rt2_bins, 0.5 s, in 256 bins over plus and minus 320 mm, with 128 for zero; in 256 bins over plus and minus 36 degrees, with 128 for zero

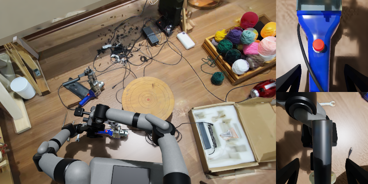R 375 225 271, 3 36 -93, 100 -9 0, 59. L 368 210 39, -2 -61 -79, -100 5 -1, 57. Camera 61 -25 1324, 43 1 -90, 6 -100 1

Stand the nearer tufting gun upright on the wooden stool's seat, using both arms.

0 128 128 128 128 127 126 209 128 128 128 126 128 127 215
